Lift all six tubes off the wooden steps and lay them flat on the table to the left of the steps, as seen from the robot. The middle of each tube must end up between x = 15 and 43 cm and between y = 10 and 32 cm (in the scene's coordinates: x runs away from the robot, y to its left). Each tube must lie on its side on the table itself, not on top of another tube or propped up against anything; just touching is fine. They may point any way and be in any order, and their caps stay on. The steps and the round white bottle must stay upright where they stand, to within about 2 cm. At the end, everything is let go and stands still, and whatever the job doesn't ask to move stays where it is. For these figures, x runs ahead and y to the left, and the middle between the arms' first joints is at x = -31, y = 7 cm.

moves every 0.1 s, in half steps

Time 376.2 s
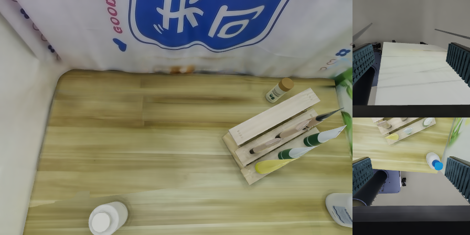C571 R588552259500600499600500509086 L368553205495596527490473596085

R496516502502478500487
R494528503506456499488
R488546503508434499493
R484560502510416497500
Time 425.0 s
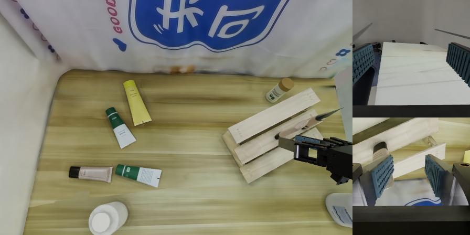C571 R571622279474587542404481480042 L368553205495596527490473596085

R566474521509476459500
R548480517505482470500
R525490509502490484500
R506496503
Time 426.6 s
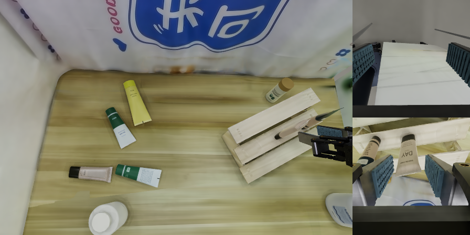C571 R580619282485589542405499468042 L368553205495596527490473596085

hold
hold
hold
hold
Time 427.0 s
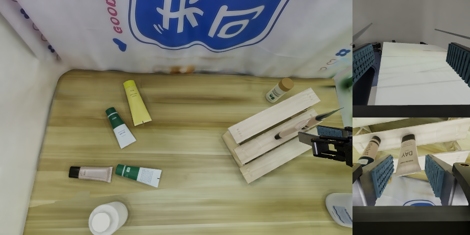C571 R580619282485589542405499468042 L368553205495596527490473596085

hold
hold
hold
hold
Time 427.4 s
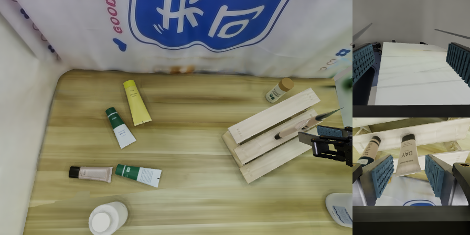C571 R580619282485589542405499468042 L368553205495596527490473596085

hold
hold
hold
hold
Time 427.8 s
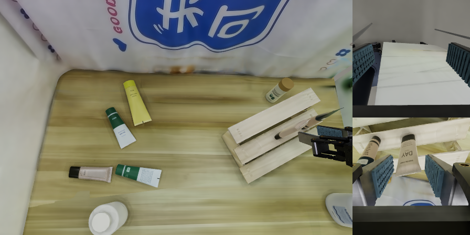C571 R580619282485589542405499468042 L368553205495596527490473596085

hold
hold
hold
hold
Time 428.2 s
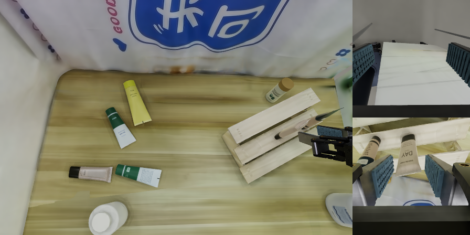C571 R580619282485589542405499468042 L368553205495596527490473596085

hold
hold
hold
hold
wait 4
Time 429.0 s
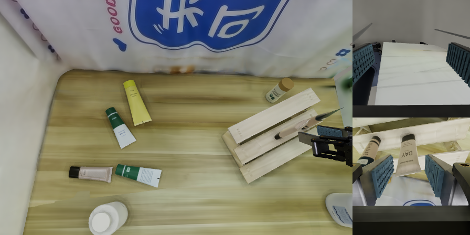C571 R580619282485589542405499468042 L368553205495596527490473596085

R497522512508500503518
R496542522513498506518
R493554523513496506513
R495560526511498505500
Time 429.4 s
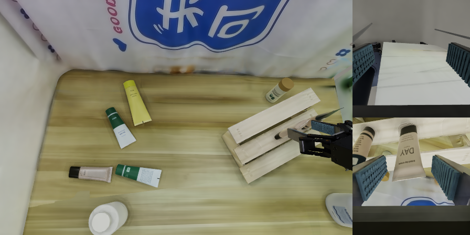C571 R578626287481584551406499467058 L368553205495596527490473596085

R496550518508498503500
R497538510
R497518508
R498506502
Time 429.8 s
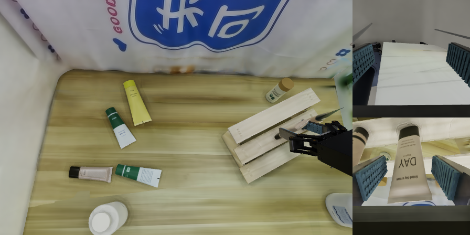C571 R578632289481583552406500466058 L368553205495596527490473596085

hold
hold
hold
hold
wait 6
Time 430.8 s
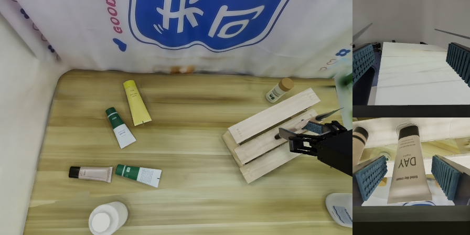C571 R578632289481583552406500466058 L368553205495596527490473596085

R500500496500500500472
R503500494500500500472
R502500496500500500481
hold
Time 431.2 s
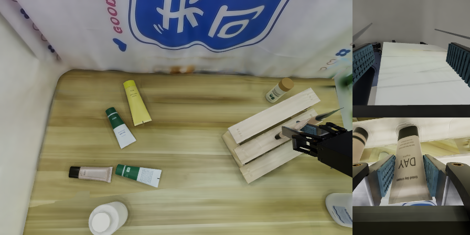C571 R578632289480583553406499466035 L368553205495596527490473596085

R488474501501506508500
R476450499502512516500
R438442497501526544507
R406446498501540568500
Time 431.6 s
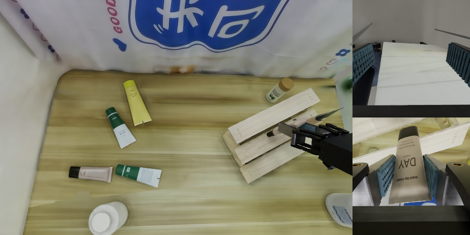C571 R568623289470576557405476481035 L368553205495596527490473596085

R390462496496544576500
R384478495493542578500
R388492494490536573500
R402506491489526561500
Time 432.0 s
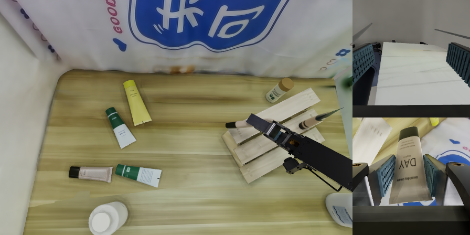C571 R545618288450557566433427513035 L368553205495596527490473596085

R438504493494514536500
R441506491493510529500
R436510497490514535500
R454508497496506522500
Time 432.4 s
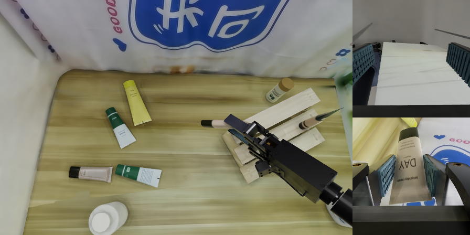C571 R532620287444547568456413525035 L368553205495596527490473596085

R450510497496506522500
R460510498494508519500
R442512494491508525500
R410526494479516542500
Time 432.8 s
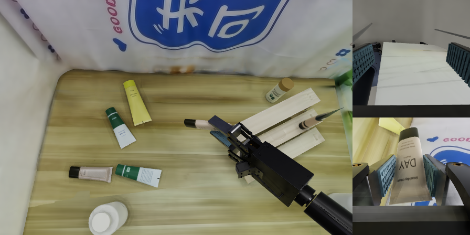C571 R521623287441541569479409536034 L368553205495596527490473596085

R430520492489508527500
R422522491487510531500
R394540494471518545500
R375546488467516545500
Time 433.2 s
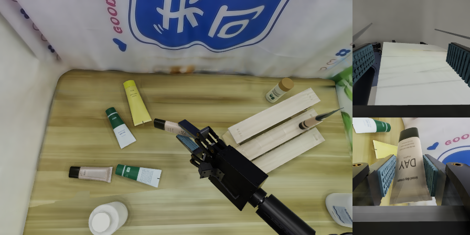C571 R502630286438535570510415552034 L368553205495596527490473596085

R370546490463516542500
R370546492460516538500
R374548492456518535500
R372546494454518535500
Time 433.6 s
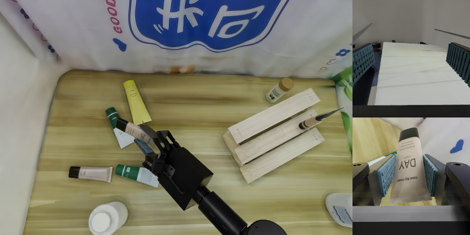C571 R479639286437538568537438569034 L368553205495596527490473596085

R372548496450520531500
R372550496449520529500
R378548495451520527500
R390552498455520521500
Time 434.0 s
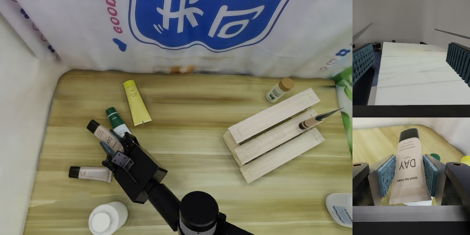C571 R452654286439551561561481577034 L368553205495596527490473596085

R412550496466516516500
R430548492472512513500
R457540491483506506500
R475530491491504505500
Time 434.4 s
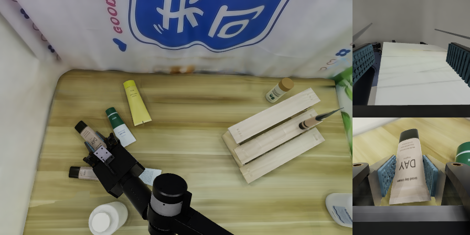C571 R441663287440556557568499573034 L368553205495596527490473596085

R490518497
R496502498
hold
hold
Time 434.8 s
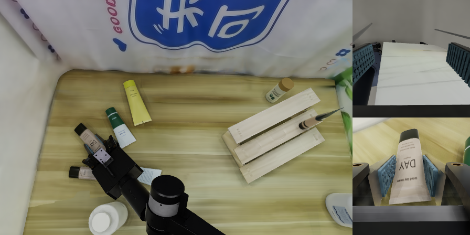C571 R440665286439556556568501573034 L368553205495596527490473596085

hold
hold
R500500500500500500518
R500500500500500500518
R513476495504496496513
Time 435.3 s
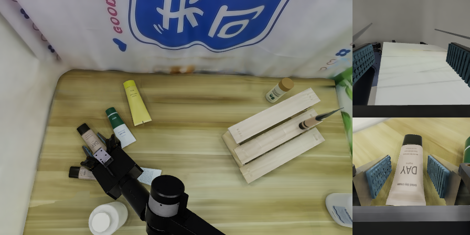C571 R439664285439556556568501574049 L368553205495596527490473596085

R525454491511494495500
R566444489523488490500
R600442485536480484500
R615448480543476479500
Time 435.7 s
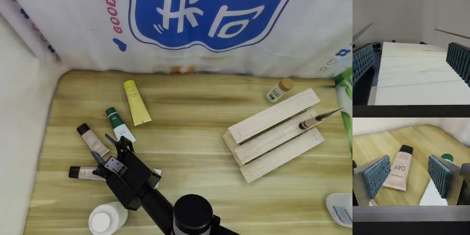C571 R453651281436549559557479579050 L368553205495596527490473596085

R626462488545476475500
R630466488543476473500
R630468490540476468500
R635470497538478466500
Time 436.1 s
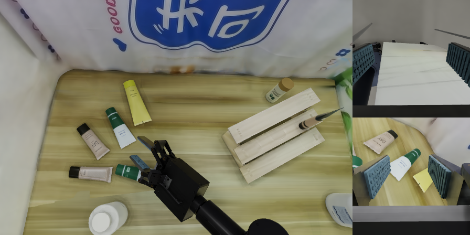C571 R480643277435544562533443576050 L368553205495596527490473596085

R630464492536478466500
R635468501532480461500
R633466502531478459500
R628468508525478456500
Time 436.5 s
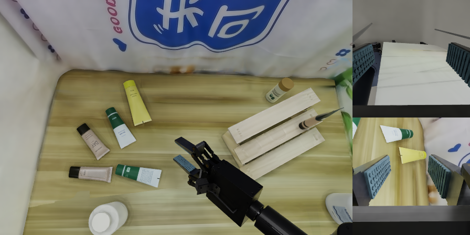C571 R506636276437549561497420560050 L368553205495596527490473596085

R627470512521482456500
R576476508511490477500
R571484514508492479500
R550488505508490479500
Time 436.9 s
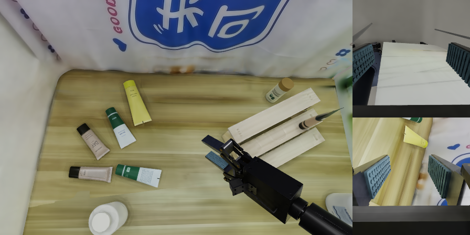C571 R523631277442556560472418550050 L368553205495596527490473596085

R568482507507490475500
R595476512513480459500
R571482510507488475500
R581478515507488471500
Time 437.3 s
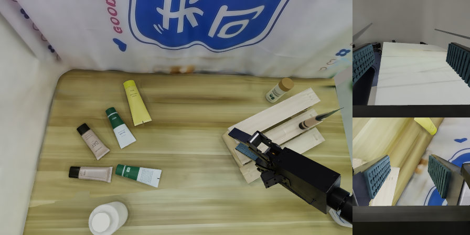C571 R540627280450564558447424538050 L368553205495596527490473596085

R608470520511474451500
R626468522510474449500
R626468524508472447500
R626468526506470444500
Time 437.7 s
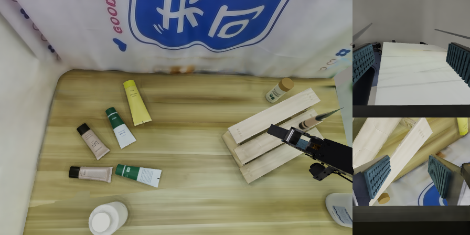C571 R566622284466578553414451517050 L368553205495596527490473596085

R624468528502468446500
R620470529500468448500
R604474525499472456500
R588478522498474462500
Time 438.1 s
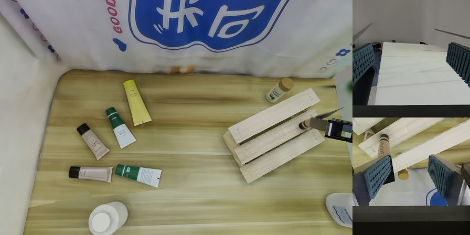C571 R589617289485587547401486494050 L368553205495596527490473596085

R567482517497480470500
R551488514496486477500
R525494507499492488500
R504498502
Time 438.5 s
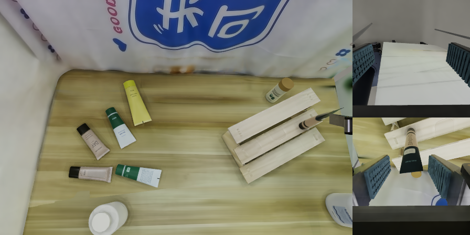C571 R598615291493589545401500484050 L368553205495596527490473596085

hold
hold
hold
hold
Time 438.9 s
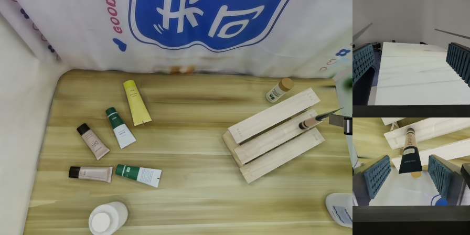C571 R598615291493589545401500484050 L368553205495596527490473596085

hold
hold
hold
hold
